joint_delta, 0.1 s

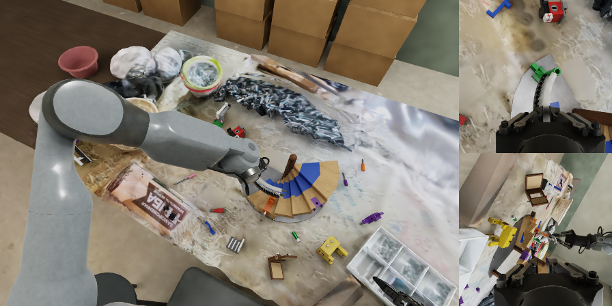R joints 27 -6 -92 84 -82 28 68, 389 -345 168, 39 89 -24, -38 39 84, 17. L joints 119 74 -67 -97 145 -22 -33, 561 70 123, 40 -2 -92, 74 -58 34, 12. Camera 135 -39 949, 47 23 -85, 44 -90 0

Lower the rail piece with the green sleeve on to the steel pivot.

R500500500500500500500501 L504500500500501498503488
